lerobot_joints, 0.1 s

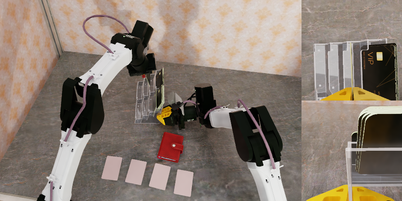R joints 25 147 98 14 -70 -34, 437 73 44, -14 97 -20, 99 15 2, 2. L joints -12 137 136 -57 1 -28, 563 143 145, 49 -15 -86, 15 -96 25, 1. Camera -193 -1 868, 64 11 -76, 17 -99 0
{"right_j1.pos": 25.2, "right_j2.pos": 147.2, "right_j3.pos": 98.2, "right_j4.pos": 14.5, "right_j5.pos": -69.9, "right_j6.pos": -34.1, "right_grip.pos": 2, "left_j1.pos": -12.0, "left_j2.pos": 137.3, "left_j3.pos": 136.3, "left_j4.pos": -57.5, "left_j5.pos": 1.1, "left_j6.pos": -28.3, "left_grip.pos": 1}

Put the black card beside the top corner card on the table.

{"right_j1.pos": 25.2, "right_j2.pos": 147.2, "right_j3.pos": 98.2, "right_j4.pos": 14.5, "right_j5.pos": -69.9, "right_j6.pos": -34.1, "right_grip.pos": 1, "left_j1.pos": -12.0, "left_j2.pos": 136.9, "left_j3.pos": 135.9, "left_j4.pos": -57.2, "left_j5.pos": 1.1, "left_j6.pos": -28.3, "left_grip.pos": 0}
